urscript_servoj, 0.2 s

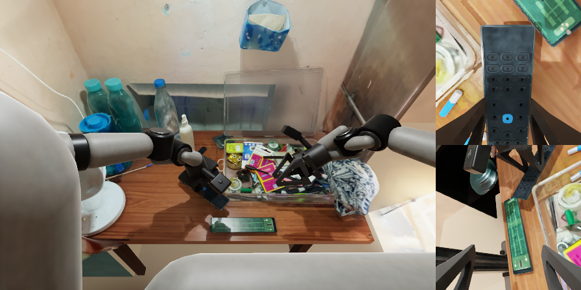R joints -31 62 -46 -107 45 32 -65, 402 -104 147, -25 82 -51, 79 -13 -60, 65. L joints -50 46 -75 -96 -19 -3 -55, 426 91 54, -8 -25 -97, -74 67 -11, 41. Torso joints 705. Base. Camera 65 61 619, 70 -1 -72, -1 -100 0
servoj([-0.5427, 1.0773, -0.7948, -1.8664, 0.7881, 0.5638, -1.1432]) # right
rq_move(70) # right
servoj([-0.8658, 0.7956, -1.3073, -1.6738, -0.3323, -0.0583, -0.9543]) # left
rq_move(139) # left
set_torso([0.705])
set_base([0.000, 0.000, 0.0000])

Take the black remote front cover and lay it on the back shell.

servoj([-0.4710, 1.1325, -0.7786, -1.8736, 0.9900, 0.5625, -1.1471]) # right
rq_move(69) # right
servoj([-0.8682, 0.8777, -1.3149, -1.7685, -0.3689, -0.2268, -0.8188]) # left
rq_move(255) # left
set_base([0.000, 0.000, -0.0001])
